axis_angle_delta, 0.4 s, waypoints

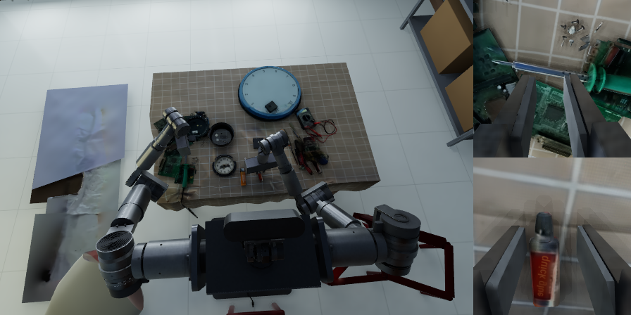R 382 -72 19, 0 -1 -100, 18 -98 1, 27. L 495 275 115, 0 0 -100, -98 -18 0, 15. Camera -8 48 1213, 37 -1 -93, -6 -100 -2

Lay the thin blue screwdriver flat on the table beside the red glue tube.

right position: 3.7 -3.2 5.4; rotation: 0.51 -0.80 0.32 0.8; gripper: 1.6
left position: 0.1 0.1 0.0; rotation: -0.03 -0.41 0.91 0.1; gripper: 1.5
